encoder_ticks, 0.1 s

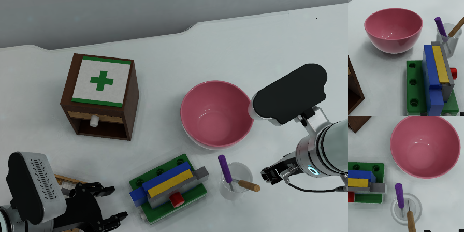R joints 37 72 -132 -125 52 83 54, 279 -206 167, 24 5 -97, 35 -93 4, 36. L joints -33 -76 164 88 34 9 -82, 286 74 94, 22 -67 -71, -95 -31 0, 43. Camera 96 1 806, 42 -8 -90, -18 -98 0
2469,2871,551,628,2645,2992,2663,36,1670,1179,3912,3045,2430,2153,1114,43

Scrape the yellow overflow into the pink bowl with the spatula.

2486,2936,503,631,2610,3002,2667,35,1671,1179,3912,3044,2431,2153,1114,42
